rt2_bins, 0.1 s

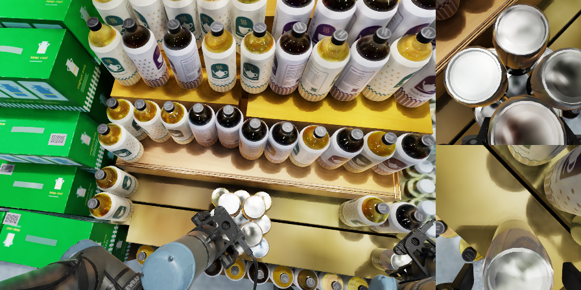R 270 -500 106, 0 0 -100, 71 -70 0, 88. L 286 7 237, 24 -24 -94, -70 -71 0, 64. Camera 288 -30 950, 31 12 -94, 14 -99 -8

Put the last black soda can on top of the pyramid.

0 128 128 127 128 128 128 12 128 128 126 128 128 128 186
